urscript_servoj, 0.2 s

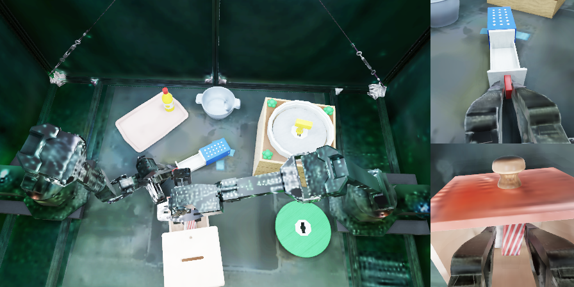R joints 6 41 -25 0 75 88, -77 51 45, 0 -2 -100, 18 -98 2, 33. L joints -10 29 63 -41 -72 -1, 70 116 21, 48 -81 -34, -86 -51 0, 8. Camera -232 -27 927, 41 2 -91, 5 -100 1
servoj([0.1127, 0.7145, -0.4448, 0.0024, 1.3017, 1.5435]) # right
rq_move(120) # right
servoj([-0.1706, 0.5047, 1.0983, -0.7152, -1.2627, -0.0222]) # left
rq_move(225) # left

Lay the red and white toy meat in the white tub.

servoj([0.1125, 0.7151, -0.4460, 0.0024, 1.3028, 1.5398]) # right
rq_move(255) # right
rq_move(255) # left
